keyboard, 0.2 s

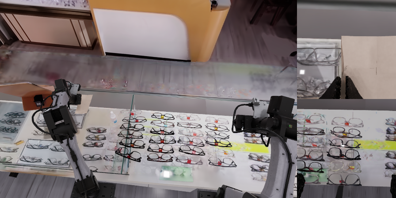R 425 683 330, 3 88 48, 100 0 -7, 94. L -447 978 635, 5 88 47, 100 -2 -7, 8. Camera 999, 1 83 55, 100 -1 0

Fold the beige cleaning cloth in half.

L> a1 x8
